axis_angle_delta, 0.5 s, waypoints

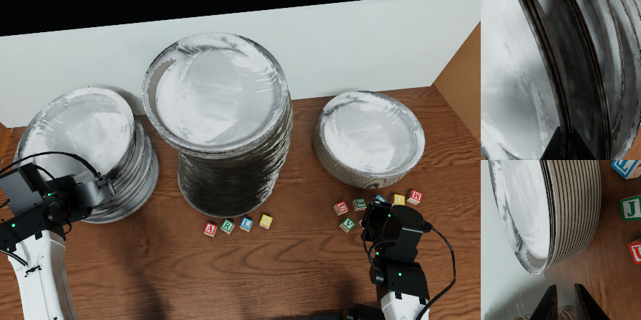R 273 -336 180, 79 -26 -56, -54 17 -83, 14. L 369 381 245, 64 7 -77, -75 -18 -64, 4. Camera 54 11 912, 46 -3 -89, -10 -99 -2

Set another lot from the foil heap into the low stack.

right position: 0.0 0.0 0.0; gripper: 1.3
left position: -0.7 0.5 4.6; rotation: 1.00 -0.02 0.07 4.0; gripper: 0.0
